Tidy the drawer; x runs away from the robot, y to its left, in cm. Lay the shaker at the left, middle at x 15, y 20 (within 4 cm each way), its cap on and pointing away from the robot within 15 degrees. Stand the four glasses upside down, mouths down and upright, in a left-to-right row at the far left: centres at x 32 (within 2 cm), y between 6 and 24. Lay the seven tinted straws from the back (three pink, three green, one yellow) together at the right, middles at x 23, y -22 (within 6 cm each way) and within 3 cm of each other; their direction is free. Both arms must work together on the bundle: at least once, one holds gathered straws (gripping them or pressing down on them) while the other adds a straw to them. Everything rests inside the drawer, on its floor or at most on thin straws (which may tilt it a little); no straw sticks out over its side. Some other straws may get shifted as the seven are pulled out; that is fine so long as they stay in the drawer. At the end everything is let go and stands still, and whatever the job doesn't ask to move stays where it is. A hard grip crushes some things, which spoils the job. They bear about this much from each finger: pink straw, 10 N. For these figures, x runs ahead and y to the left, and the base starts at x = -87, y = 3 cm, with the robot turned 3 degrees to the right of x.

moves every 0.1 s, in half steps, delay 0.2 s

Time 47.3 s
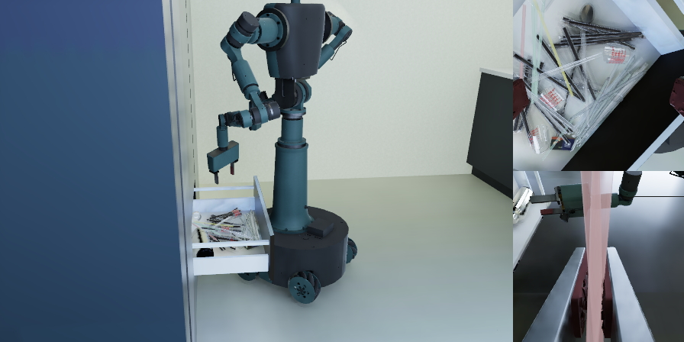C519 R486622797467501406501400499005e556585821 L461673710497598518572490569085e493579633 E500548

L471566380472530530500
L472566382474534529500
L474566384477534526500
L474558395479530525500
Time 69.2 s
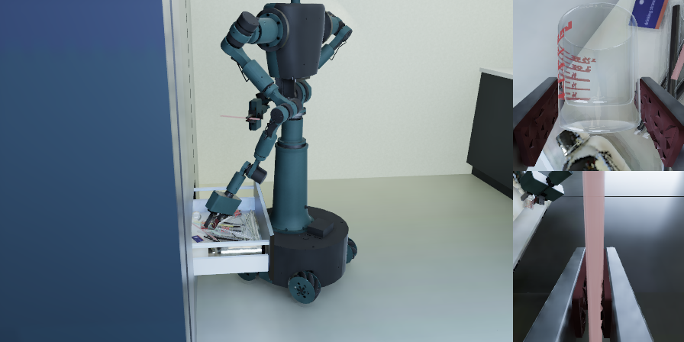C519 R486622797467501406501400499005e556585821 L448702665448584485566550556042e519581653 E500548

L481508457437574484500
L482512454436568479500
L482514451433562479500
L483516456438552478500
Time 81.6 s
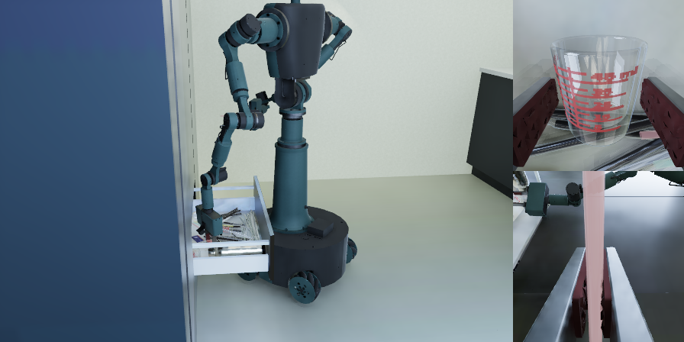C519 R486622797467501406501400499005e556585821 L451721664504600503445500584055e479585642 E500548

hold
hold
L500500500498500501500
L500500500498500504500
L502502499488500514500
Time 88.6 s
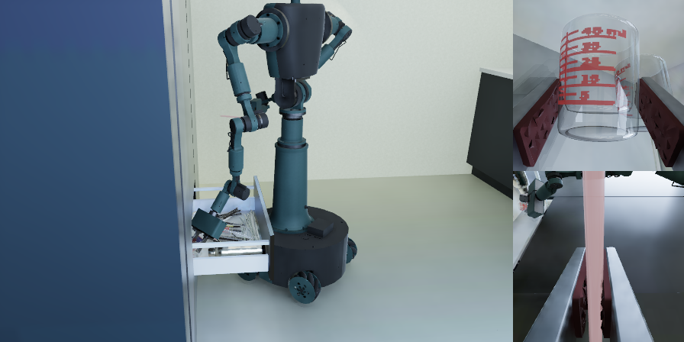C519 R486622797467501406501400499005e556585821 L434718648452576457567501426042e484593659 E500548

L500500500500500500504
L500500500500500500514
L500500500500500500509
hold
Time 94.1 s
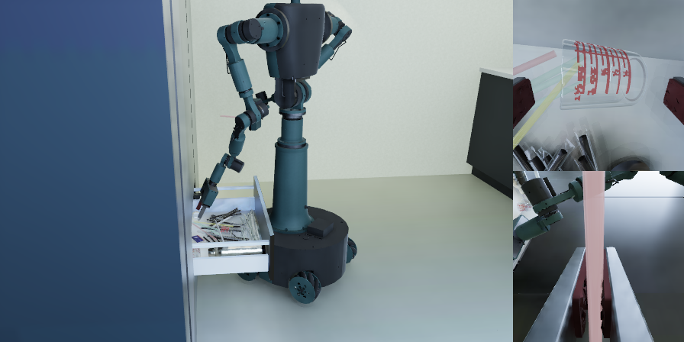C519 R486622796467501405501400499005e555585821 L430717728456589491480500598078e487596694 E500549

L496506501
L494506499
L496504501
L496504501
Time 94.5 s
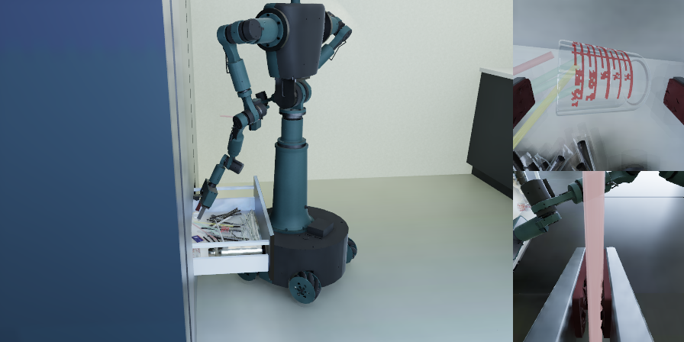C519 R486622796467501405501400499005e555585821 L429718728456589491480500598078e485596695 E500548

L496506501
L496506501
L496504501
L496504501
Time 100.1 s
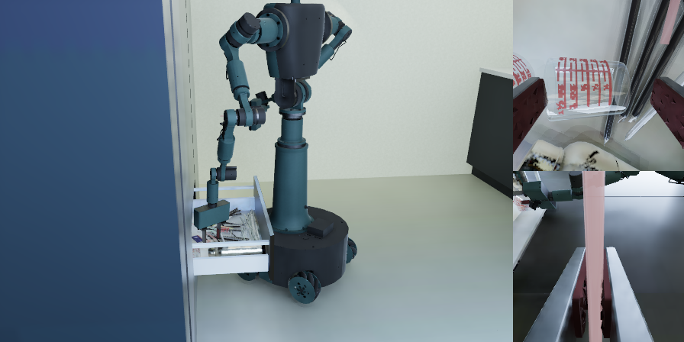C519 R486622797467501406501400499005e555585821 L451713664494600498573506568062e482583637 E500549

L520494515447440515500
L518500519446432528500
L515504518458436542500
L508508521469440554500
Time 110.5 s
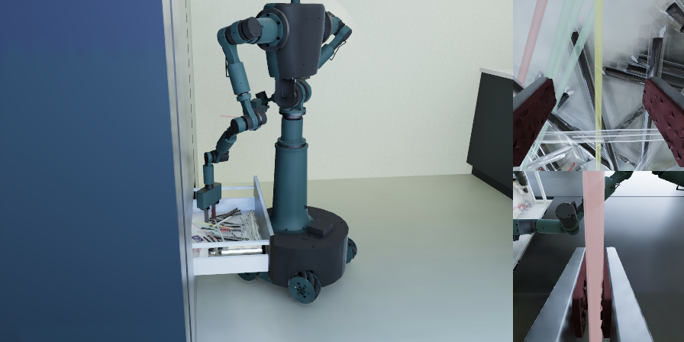C519 R486622797467501406501400499005e555585821 L445717712500600494544505590051e484597676 E500549

L500500500500500500464
L500502500500500500464
L500504500500500500479
L500506500500500500494
L500506500
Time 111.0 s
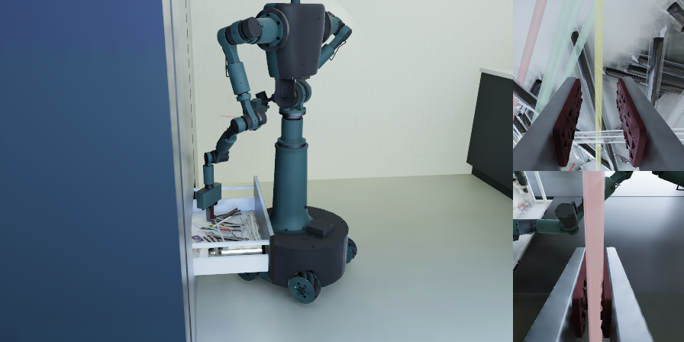C519 R486622797467501406501400499005e555585821 L445717712501600494544505590018e484597676 E500549

L500506500
L499506498
L497506500
L500508500
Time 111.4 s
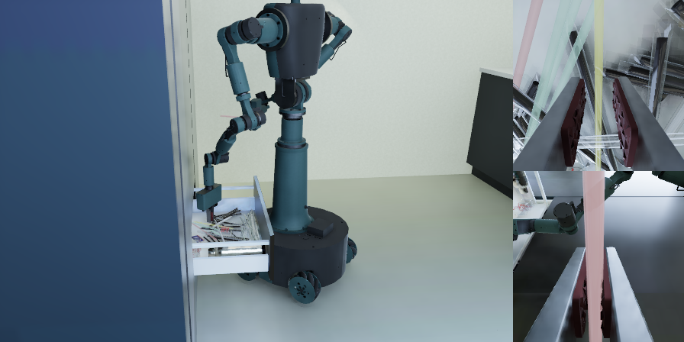C519 R486622797467501406501400499005e555585821 L445718712501600494544505590015e483597677 E500549

L500506500
L500504500
L498506501
L500508500
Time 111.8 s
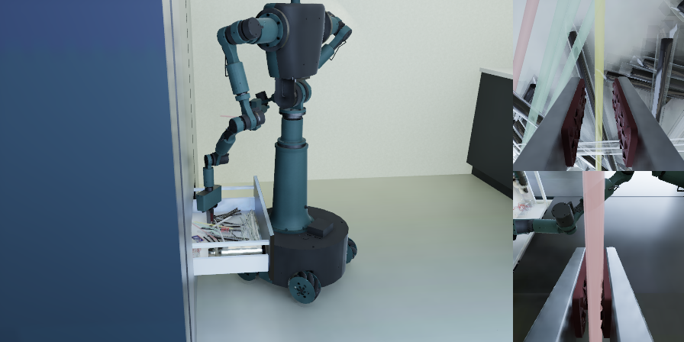C519 R486622797467501406501400499005e555585821 L445720712501600494543505590015e482597678 E500549

L500506500
hold
L500504500
L499508498
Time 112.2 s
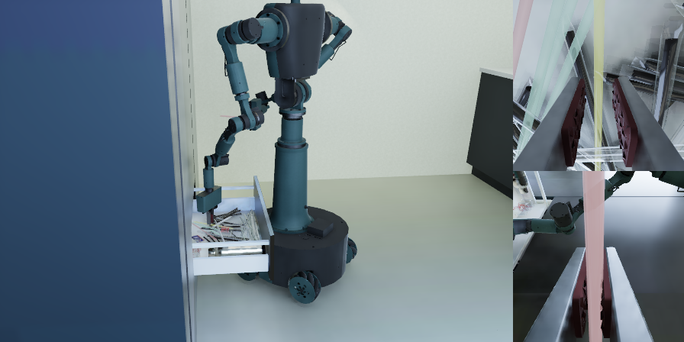C519 R486622797467501406501400499005e555585821 L445721712501600494543505590015e481597679 E500549

L500508500
L500506500
L499506498
L498506501
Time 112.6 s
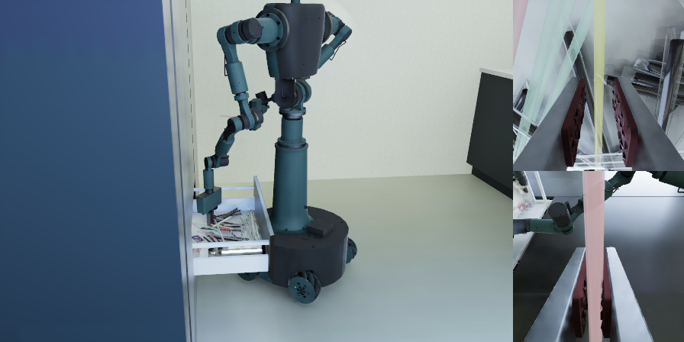C519 R486622797467501406501400499005e555585821 L445722712501600494543505590015e480597680 E500549

L498504501
L500504500
hold
hold
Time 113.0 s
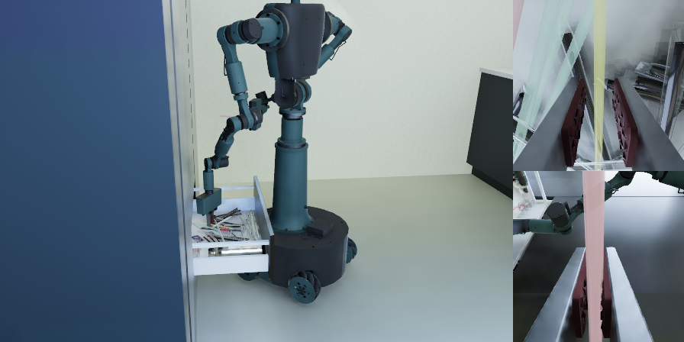C519 R486622797467501406501400499005e555585821 L445723712501600494543505590015e480597680 E500549

hold
hold
L500500500498502501491
L500500500498502501491
hold
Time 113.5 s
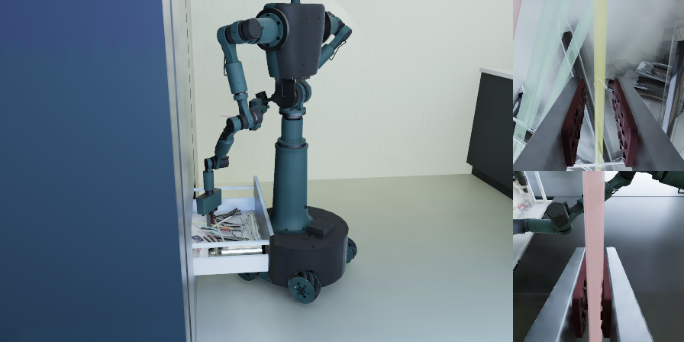C519 R486622797467501406501400499005e555585821 L445724711500600494544505590008e480597680 E500549

hold
hold
hold
hold
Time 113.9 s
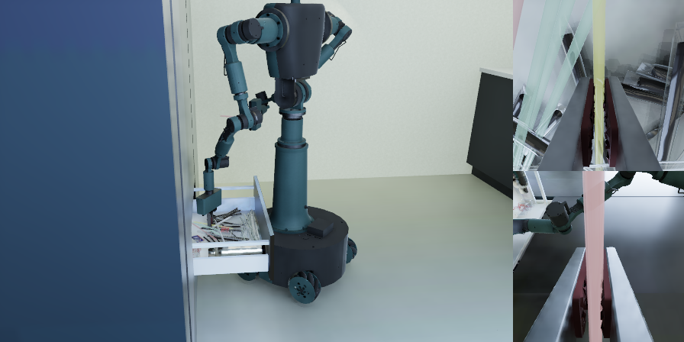C519 R486622797467501406501400499005e555585821 L445724712500600494544506590005e480597681 E500549

hold
L502496503504504502500
L505490507506508505500
L515476514514520517500
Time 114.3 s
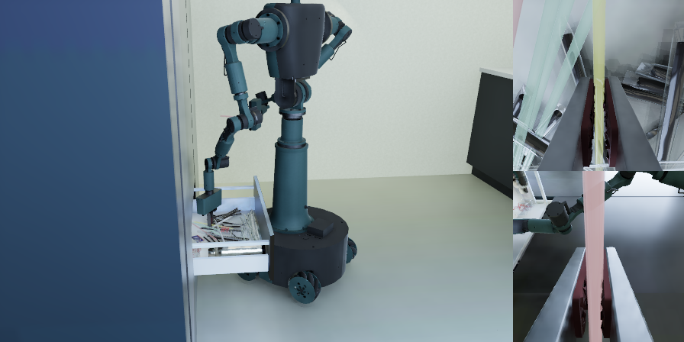C519 R486622797467501406501400499005e555585821 L445723713499600495544505590005e482597678 E500549

L523464523524532527500
L530454525525536531500
L525446531524538534500
L500440544516528526500
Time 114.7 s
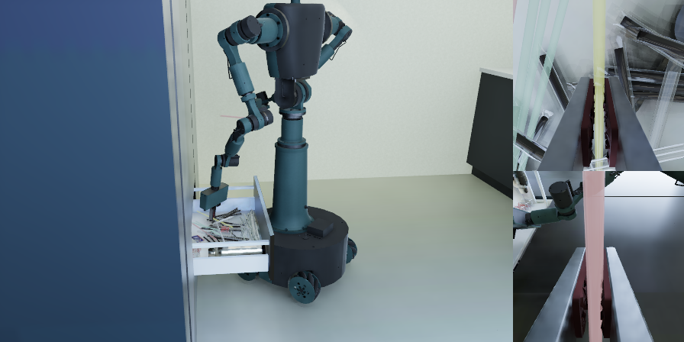C519 R486622797467501406501400499005e556585821 L447715719481597513562502579005e493595669 E500549

L477438553507516517500
L468452548504508509500
L473468531
L483484517
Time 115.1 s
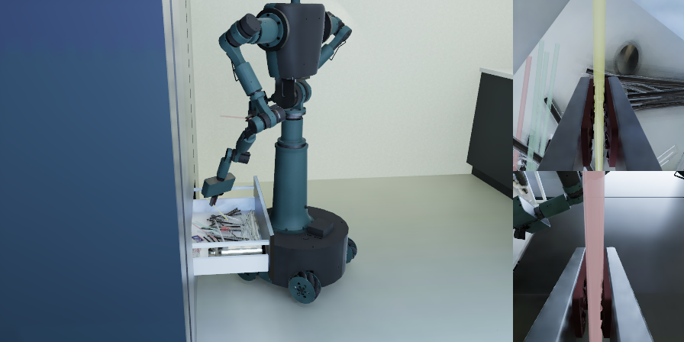C519 R486622796467501405501400499005e555585821 L445703729470592524572505569005e500593663 E500549

L496498505
hold
hold
hold
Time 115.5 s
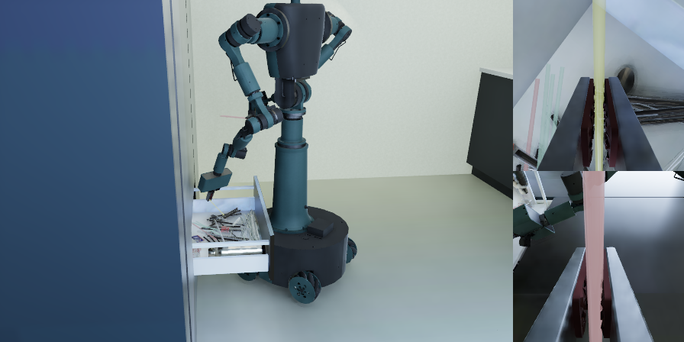C519 R486622796467501405501400499005e555585821 L442701731470592524572505569004e498593663 E500549

hold
hold
L512480496500498493500
L524458495501494484500
L541422506509490471500
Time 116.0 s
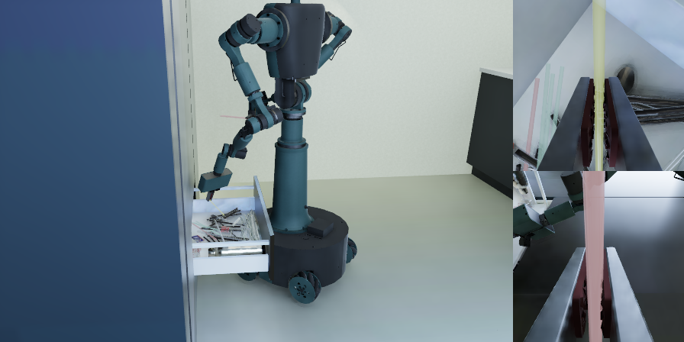C519 R486622796467501405501400499005e555585821 L443699731471593524572504570004e497592660 E500549

L559394517515488462500
L560388533522488458500
L557386543527488459500
L549386556533488460500e484488470
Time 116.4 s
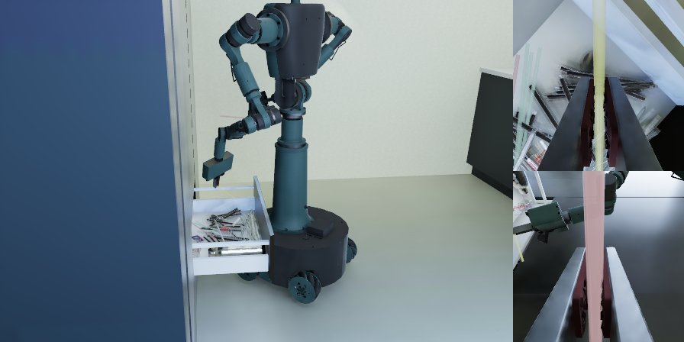C519 R486622796467501405501400499005e555585821 L454678735494594534563477575004e494590651 E500549

L548390564534488459500
L538394578540488460500
L531400589546488460500
L520410601551490464500
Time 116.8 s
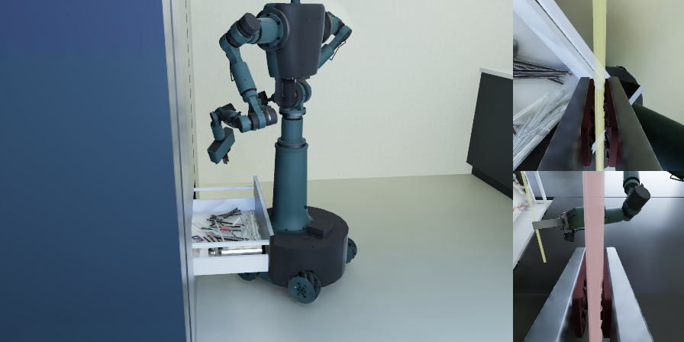C519 R486622796467501405501400499005e555585821 L465654749518579558543441568004e489588645 E500549

L511420612554490469500
L505426614555490471500
L502428614557490470500
L501432612554492472500
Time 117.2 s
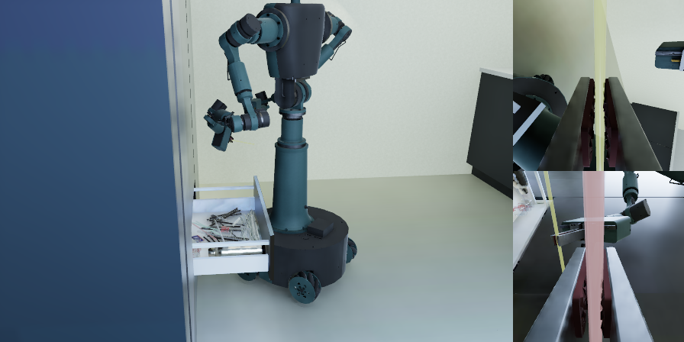C519 R486622796467501405501400499005e555585821 L469636773528543586521410538004e483590650 E500549

L501436612549494473500e513536606
L505450597537496479500
L508466580524498486500
L506482543511500492500
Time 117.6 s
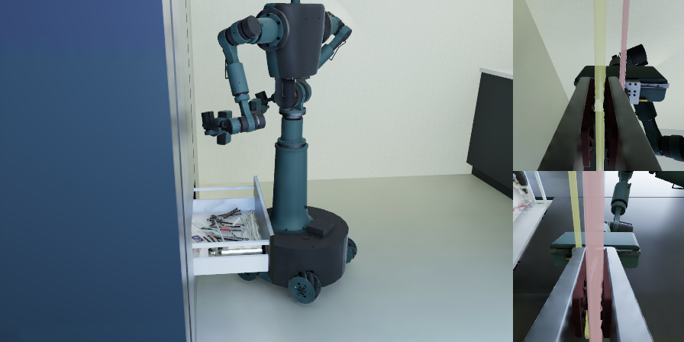C519 R486622796467501405501400499005e555585821 L470624796529505596503400505004e481595664 E500549

L500492510
hold
hold
hold
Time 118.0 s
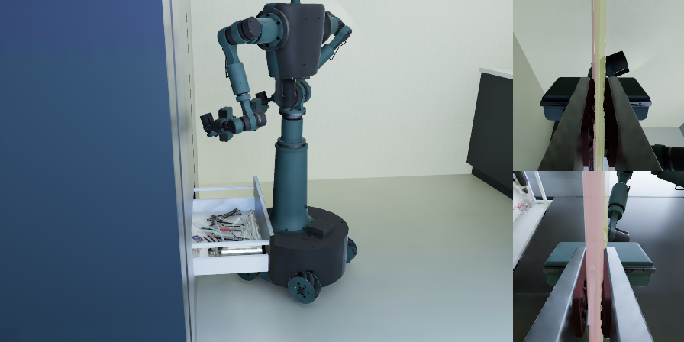C519 R486622796467501406501400499005e555585821 L470621802529499596499400499004e483596673 E500549

R500500500500500500514
R500500500500500500508
L503502510
L507502520
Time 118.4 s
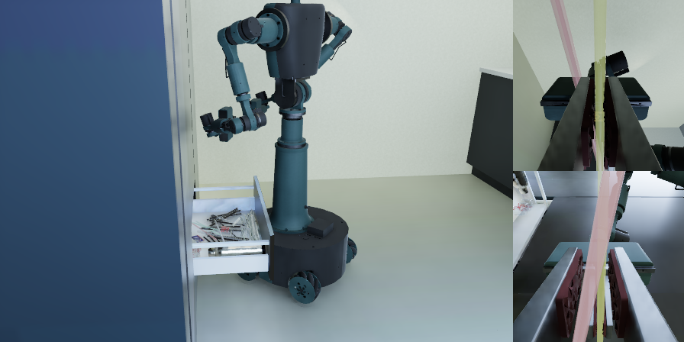C519 R486622796467501406500400499015e555585821 L470621802529499596499400499004e483597673 E500549

L508502519
L505500518500498503500
L503500510
hold
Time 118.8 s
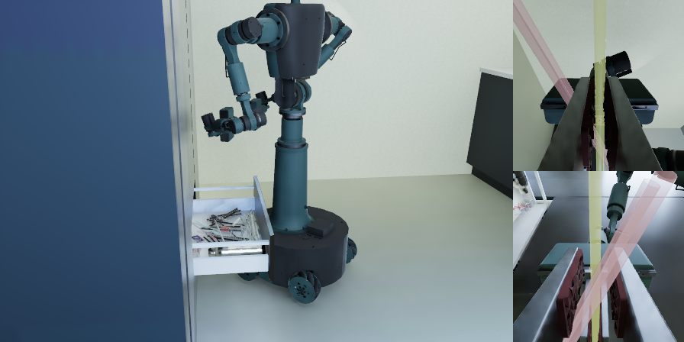C519 R486622796467501405500400499014e555585821 L472622805529500596500400500004e483597675 E500549

hold
hold
R500500500500500500493
R500500500500500500493
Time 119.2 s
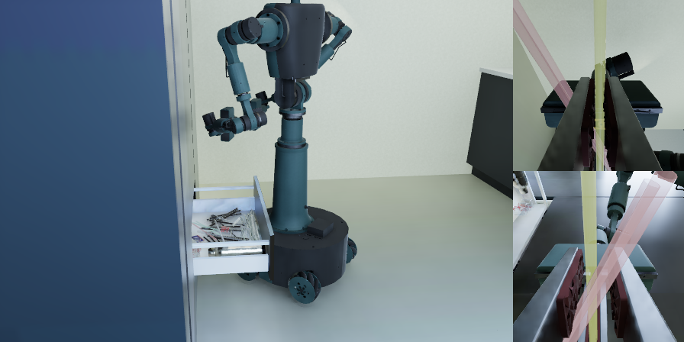C519 R486622796467501405500400499014e555585821 L472622805529501596501400500004e483597675 E500549

hold
hold
hold
hold
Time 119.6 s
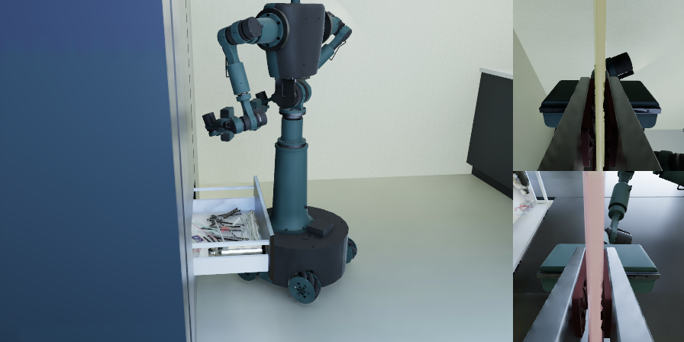C519 R486622796467501405500400499005e555585821 L472622805529501596500400501004e483597675 E500549

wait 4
L500500500500500500512
L500500500500500500512
hold
hold
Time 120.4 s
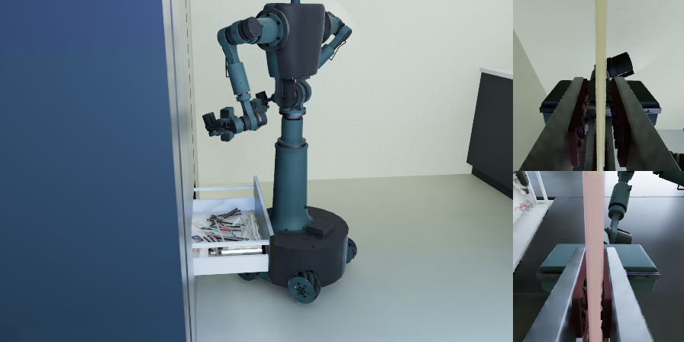C519 R486622796467501405500400499005e555585821 L472622805529501596500400500016e483597675 E500549

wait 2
L509500509
L520500518
L522498521
L522500521
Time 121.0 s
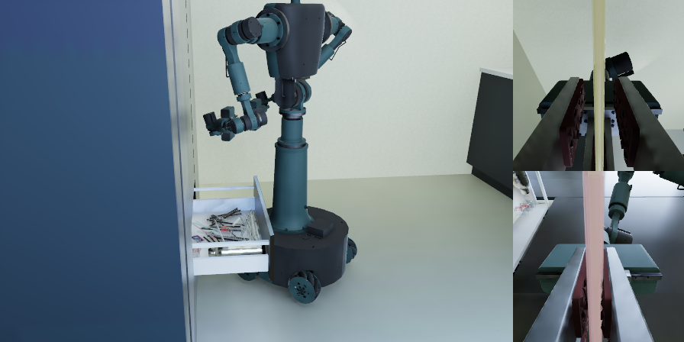C519 R486622796467501405500400499005e555585821 L474622807529500596501400500016e484597676 E500549

L513500511
hold
hold
hold
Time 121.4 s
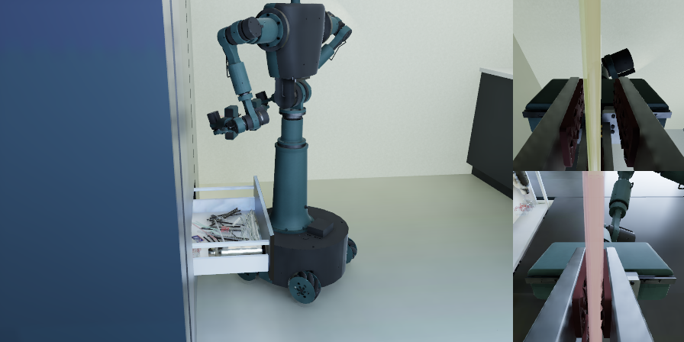C519 R486622796467501405500400499005e555585821 L477621810529500596500400500016e485597679 E500549

L500500500500500500489
L500500500500500500489
hold
hold
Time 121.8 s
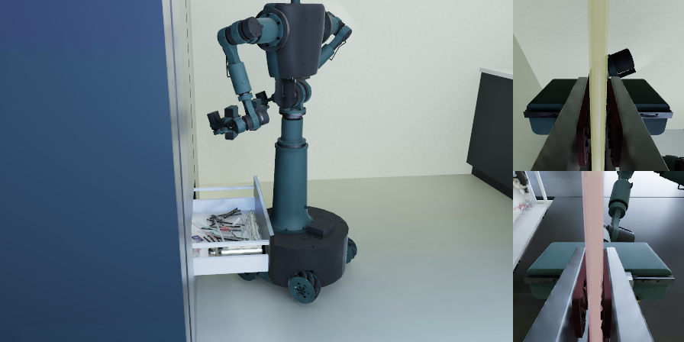C519 R486622796467501406501400499005e555585821 L476622810529500596501400500005e485597679 E500549

hold
hold
L500500500500500500506
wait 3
R500500500500500500516
R500500500500500500516
R500500500500500500505
